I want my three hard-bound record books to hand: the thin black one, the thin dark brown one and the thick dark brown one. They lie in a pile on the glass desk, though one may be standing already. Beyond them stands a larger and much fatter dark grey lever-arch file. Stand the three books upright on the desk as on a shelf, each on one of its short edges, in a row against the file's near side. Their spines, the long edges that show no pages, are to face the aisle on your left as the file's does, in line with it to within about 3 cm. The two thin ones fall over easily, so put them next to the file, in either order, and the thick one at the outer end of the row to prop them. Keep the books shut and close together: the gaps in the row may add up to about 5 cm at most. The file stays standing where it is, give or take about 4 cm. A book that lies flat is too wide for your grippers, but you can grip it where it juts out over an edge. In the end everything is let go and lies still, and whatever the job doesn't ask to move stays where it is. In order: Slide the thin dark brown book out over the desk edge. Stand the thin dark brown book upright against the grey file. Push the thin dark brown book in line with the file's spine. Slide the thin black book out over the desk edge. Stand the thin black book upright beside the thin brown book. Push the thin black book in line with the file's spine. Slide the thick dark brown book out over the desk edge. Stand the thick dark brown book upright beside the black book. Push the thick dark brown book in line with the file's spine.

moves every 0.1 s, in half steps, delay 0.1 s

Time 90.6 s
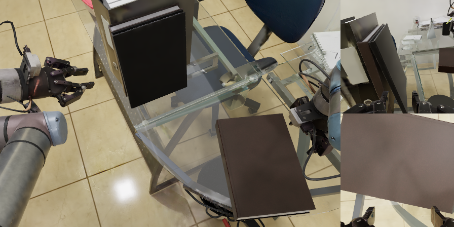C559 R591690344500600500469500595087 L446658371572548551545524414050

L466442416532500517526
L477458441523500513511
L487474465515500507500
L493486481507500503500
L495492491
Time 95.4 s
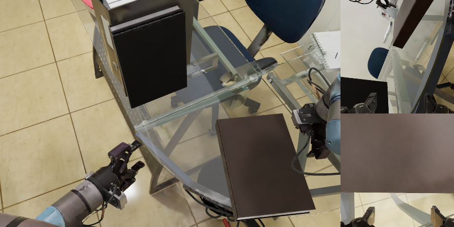C559 R600705348500600500488500599087 L482706337561526574502594465075

L536522380542502515500
L529512386538502513500
L521504393534500512500
L515500401531500510500
L510496412527500508500
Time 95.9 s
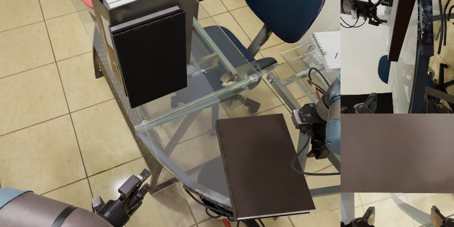C559 R600705348500600500488500599087 L488708320561515578495599485075

L506494426523500506500
L504492440520500505500
L501494456514500504500
L499496473508500502500
L499498484
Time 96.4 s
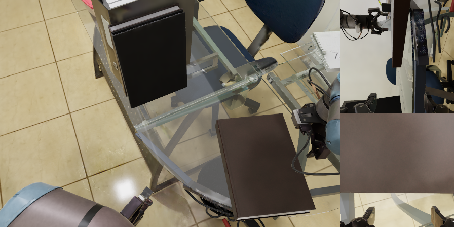C559 R600705348500600500488500599087 L488707310561508579492600496075

L499500493
hold
hold
hold
hold
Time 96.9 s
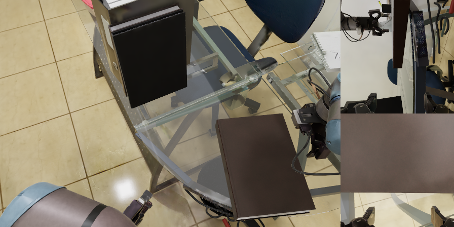C559 R600705348500600500488500599087 L488707310561508579492600496075

R499512502
R497524503
R495536502
R495542502
R493544501
R490534502
R487524500
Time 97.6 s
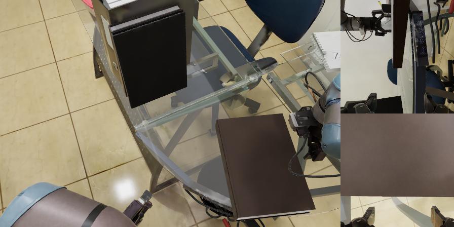C559 R600711349500600500488500599087 L488707310561508579492600496075

R485514500
R483508499
R483504499
R483502499
R485500500
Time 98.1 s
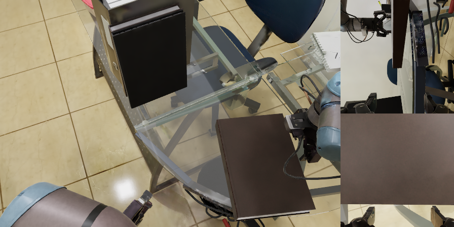C559 R598712348500600500488500599087 L488707310561508579492600496075

R484500501
R484500501
R481500502500498500500
R474500503500496500500
R463500505500494500500
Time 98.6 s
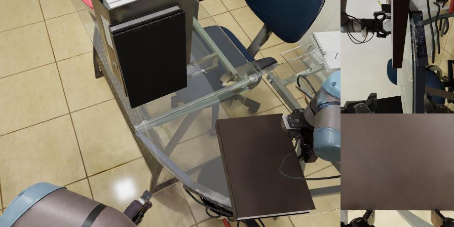C559 R595712349500600500488500599087 L488707310561508579492600496075

R455500506499492502500
R450500508499492502500
R450500508499492502500
R448500507500492500500
R448500507500492500500
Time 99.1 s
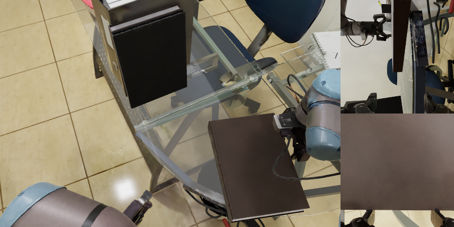C559 R590712349500600500485500599087 L488707310561508579492600496075

R448500507500492500500
R457500507500494500500
R458500505500494500500
R456502504499494502500
R454502505499494502500
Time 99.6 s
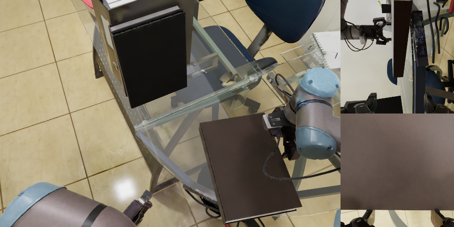C559 R583712350501600500481500598087 L488707310561508579492600496075

R450502503499492502500
R447500504499492502500
R447500504500492500500
R446500503500492500500
R447500504500492500500
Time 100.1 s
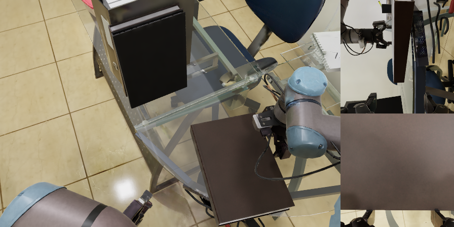C559 R576712351500600500477500597087 L488707310561508579492600496075

R457500502500494500500
R457500502500494500500
R457500502499494502500
R453500500501492503500
R449500501501492503500
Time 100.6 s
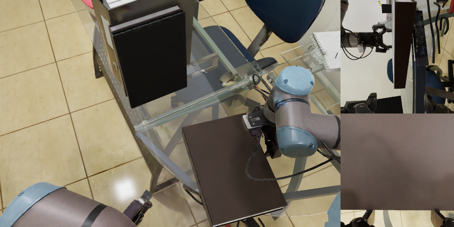C559 R569712351501600500474500597087 L488707310561508579492600496075

R447500500501492503500
R447500500500492500500
R446500502500492500500
R446500502500492500500
R458500500500494500500
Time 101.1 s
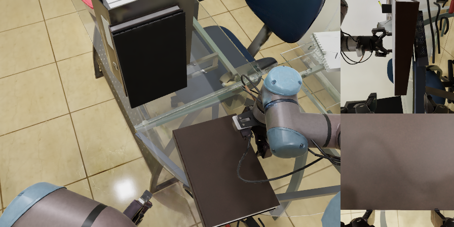C559 R562712352500600500470500595087 L488707310561508579492600496075

R458500500500494500500
R457500498499494502500
R453500498499494502500
R451500497499492502500
R449500496499492502500
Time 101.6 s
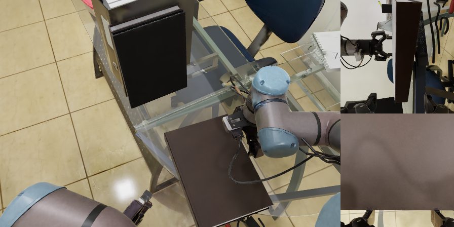C559 R556712351500600500467500594087 L488707310561508579492600496075

R447502495500492500500
R446502497500492500500
R446500497500492500500
R457500498500494500500
R458500496500494500500
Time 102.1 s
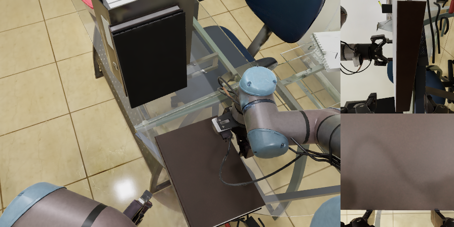C559 R548712351500600500463500593087 L488707310561508579492600496075

R458500496500494500500
R454500494499492502500
R450500494499492502500
R448500493499492502500
R454500494499494502500
